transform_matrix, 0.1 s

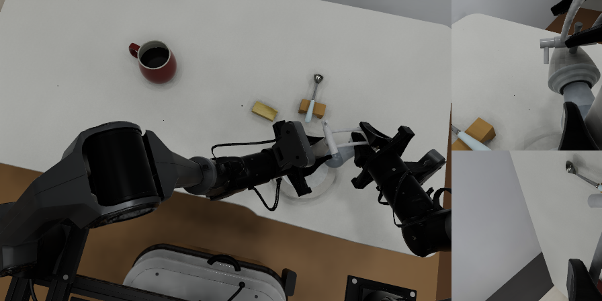R 314 -231 184, 79 38 -48, -59 25 -77, 20. L 270 -163 164, 47 -82 -34, -87 -50 -1, 30. Camera 69 -13 852, 23 5 -97, 20 -98 0
right matrix: 0.172 -0.590 0.789 0.314 -0.889 0.252 0.383 -0.231 -0.425 -0.767 -0.481 0.184; gripper: 0.020
left matrix: 0.163 -0.869 0.468 0.270 -0.298 -0.495 -0.816 -0.163 0.941 -0.006 -0.339 0.164; gripper: 0.030

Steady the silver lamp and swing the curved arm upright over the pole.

right matrix: 0.222 -0.519 0.825 0.318 -0.927 0.151 0.344 -0.238 -0.303 -0.841 -0.448 0.199; gripper: 0.009
left matrix: 0.170 -0.869 0.465 0.270 -0.305 -0.495 -0.814 -0.163 0.937 -0.004 -0.349 0.162; gripper: 0.020
